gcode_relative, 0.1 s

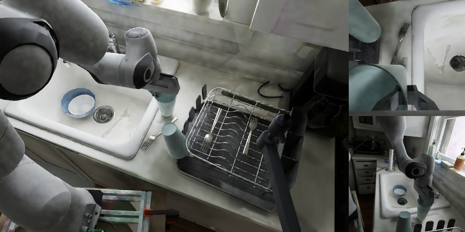R 417 -258 126, -5 -14 -99, 31 94 -15, 3. Camera -113 -349 848, 51 2 -86, 4 -100 0

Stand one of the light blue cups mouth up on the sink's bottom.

G91 G1 X-0.2 Y14.4 Z7.4 A0.8 B-0.2 C-0.2 S0.0
